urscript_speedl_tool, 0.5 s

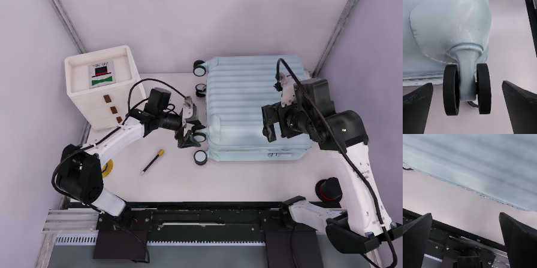R 207 624 402, -25 71 66, 94 0 35, 84. L -42 773 474, 91 42 0, -1 2 -100, 85. Camera 971, -3 85 52, 100 4 0

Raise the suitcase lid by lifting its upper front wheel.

speedl(in_tool([0.000, 0.000, 0.000, 0.00, 0.00, 0.00]), a=5) # right
rq_move(0) # right
speedl(in_tool([0.000, 0.000, 0.000, 0.01, 0.00, 0.00]), a=5) # left
rq_move(122) # left
